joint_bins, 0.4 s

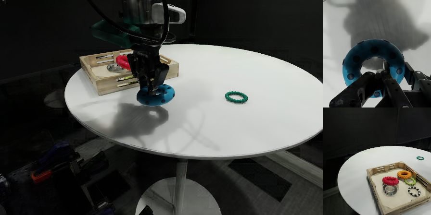R joints 14 -4 -10 -150 -2 146 6, 430 40 48, 0 2 -100, 0 100 2, 30. Camera 166 -323 274, 55 65 -53, 75 -66 -2

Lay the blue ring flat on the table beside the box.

128 135 128 127 130 135 127 1
